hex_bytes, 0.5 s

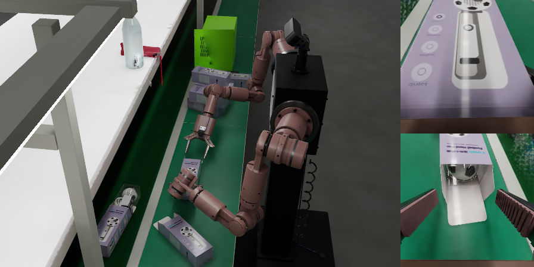R -24 1242 1632, -30 69 -66, -95 -15 28, 80. L -54 1272 1454, 10 61 79, 99 0 -13, 78. Camera 1291, 0 56 83, 100 0 0

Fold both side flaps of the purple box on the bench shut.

80285E8818008008000028008008008008008001A6
